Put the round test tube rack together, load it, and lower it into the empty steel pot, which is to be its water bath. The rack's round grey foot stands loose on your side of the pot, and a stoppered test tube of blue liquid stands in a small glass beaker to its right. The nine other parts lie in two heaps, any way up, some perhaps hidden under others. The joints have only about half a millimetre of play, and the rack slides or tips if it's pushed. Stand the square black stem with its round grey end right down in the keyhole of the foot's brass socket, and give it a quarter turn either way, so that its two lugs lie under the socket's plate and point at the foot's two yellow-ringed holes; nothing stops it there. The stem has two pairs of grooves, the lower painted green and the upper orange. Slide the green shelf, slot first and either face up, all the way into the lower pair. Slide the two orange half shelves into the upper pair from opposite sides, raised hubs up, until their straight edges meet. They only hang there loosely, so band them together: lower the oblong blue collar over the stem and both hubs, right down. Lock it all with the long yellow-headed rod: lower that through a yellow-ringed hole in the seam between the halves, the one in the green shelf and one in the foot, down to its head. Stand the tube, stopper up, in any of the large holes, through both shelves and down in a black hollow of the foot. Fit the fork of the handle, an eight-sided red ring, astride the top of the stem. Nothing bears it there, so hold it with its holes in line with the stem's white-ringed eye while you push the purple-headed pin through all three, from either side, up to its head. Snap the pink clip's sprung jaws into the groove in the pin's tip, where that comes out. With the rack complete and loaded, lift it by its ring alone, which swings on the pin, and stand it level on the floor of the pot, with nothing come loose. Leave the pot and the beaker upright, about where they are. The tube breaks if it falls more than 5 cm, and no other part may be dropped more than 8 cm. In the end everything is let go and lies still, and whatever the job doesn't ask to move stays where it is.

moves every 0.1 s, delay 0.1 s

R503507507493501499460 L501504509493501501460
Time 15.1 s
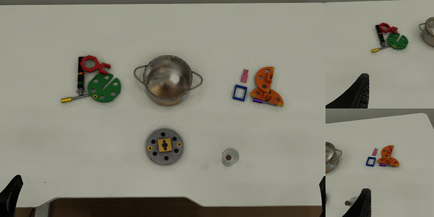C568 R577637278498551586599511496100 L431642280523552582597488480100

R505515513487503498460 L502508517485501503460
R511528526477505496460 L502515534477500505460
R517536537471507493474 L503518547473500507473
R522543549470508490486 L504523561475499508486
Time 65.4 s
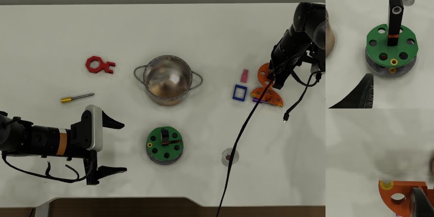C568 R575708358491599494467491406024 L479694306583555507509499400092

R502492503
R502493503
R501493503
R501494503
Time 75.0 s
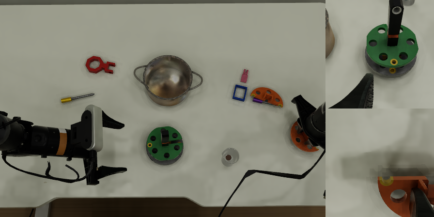C568 R591712318500600500543500410024 L479694306583555507509499400092

R501488501
R501493501
R501494502
R501494502
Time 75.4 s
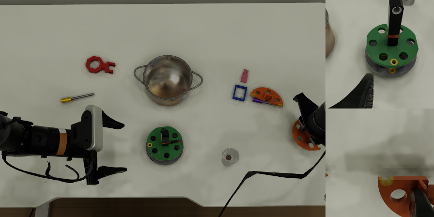C568 R591710317500600499543499410024 L479694306583555507509499400092

R502494502
R502496502
R501498501
hold
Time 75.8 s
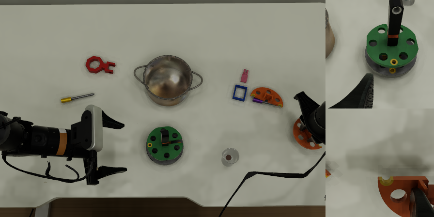C568 R591708318500600500543500410024 L479694306583555507509499400092

hold
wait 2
R491497501501496499500
R481495501501492499500
R463490500503484498500
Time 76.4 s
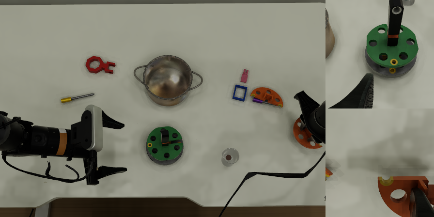C568 R590708318501600501545500411024 L479694306583555507509499400092

R450486496503477497500
R439480489505472497500
R434475484507469497500
R432472478509467498500
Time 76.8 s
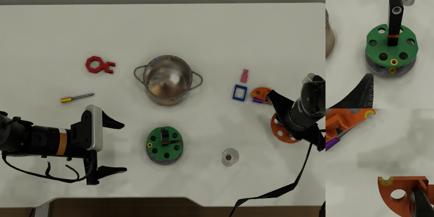C568 R573701319503600508567504425024 L479694306583555507509499400092

R432470474510467498500
R432474471509467499500
R432478469508467499500
R432491468506467498500
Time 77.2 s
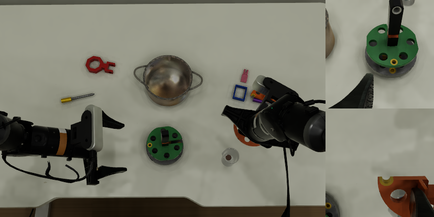C568 R549691314499598520590510457024 L479694306583555507509499400092

R432500469504468497500
R433512475502472496500
R435521479500476494500
R445527483499481494500
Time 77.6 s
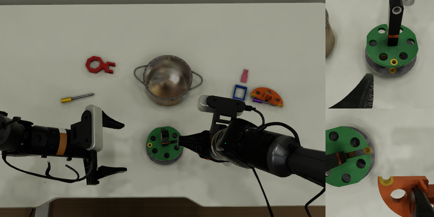C568 R526690305494597523599508491024 L479694306583555507509499400092

R454527487499486494500
R467524492499490495500
R475520495499493496500
R481517498499495497500
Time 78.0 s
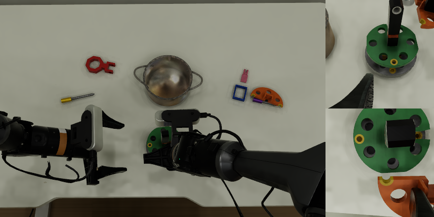C568 R511697303495597522600504507024 L479694306583555507509499400092

R484515500499496498500
R489512504499497498500
R492510508499498498500
R495508510
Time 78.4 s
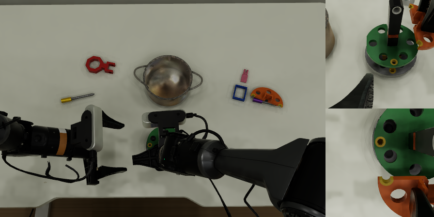C568 R505700304495597522599503510024 L479694306583555507509499400092

R497507510
R501506506
R502506502
R502506500
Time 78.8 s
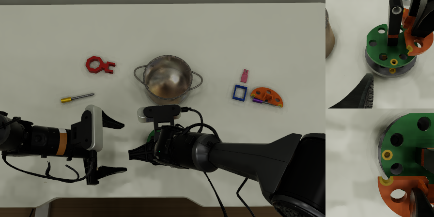C568 R504701307495597522599502512024 L479694306583555507509499400092

R502506499
R502506499
R502505499
R501503499
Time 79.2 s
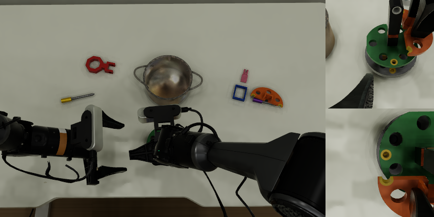C568 R504702307496598521599502512024 L479694306583555507509499400092

hold
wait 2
R500500502
R499500504500500499500
R499500506
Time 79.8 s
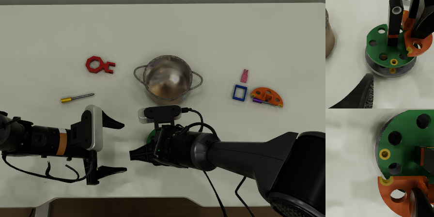C568 R504702307496598521599501512024 L479694306583555507509499400092

R499500506500500498500
R500501505
R500502503
R500502502
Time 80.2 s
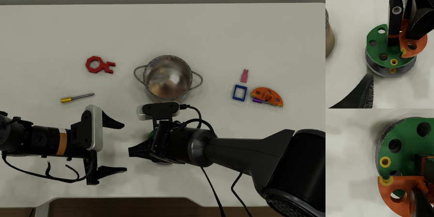C568 R504702309498598521599500512024 L479694306583555507509499400092

R500503501
R500501502497499500500
R500500502495499500500
R500500503492499499500
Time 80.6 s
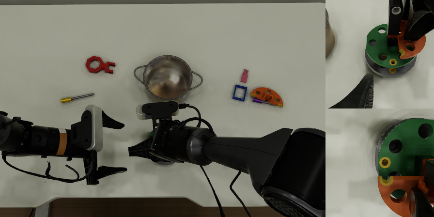C568 R504703309498598519599500512024 L479694306583555507509499400092

R500499502490500498500
R500499503488500498500
R500499503488500498500
R500499503490500498500
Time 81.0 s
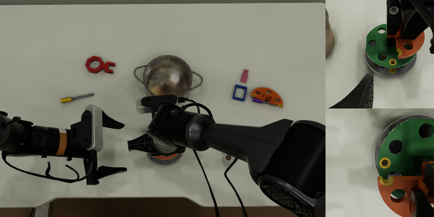C568 R504702310499600508599500512024 L479694306583555507509499400092

R500499502493499499500
R500499501496499499500
hold
hold
